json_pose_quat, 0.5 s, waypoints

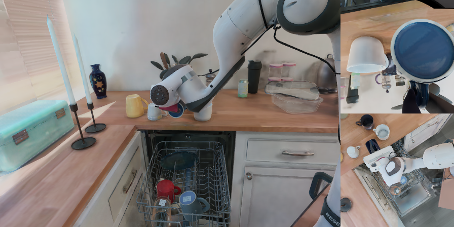R 701 -5 157, 62 -73 -30, 78 61 12, 11. Camera -39 569 446, 76 -53 -38, -59 -80 -6
{"arm": {"position": [0.701, -0.005, 0.157], "rotation": [0.553, 0.384, 0.707, -0.214], "gripper": 0.011}}

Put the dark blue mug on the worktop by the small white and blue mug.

{"arm": {"position": [0.741, -0.034, 0.137], "rotation": [0.587, 0.299, 0.713, -0.240], "gripper": 0.000}}
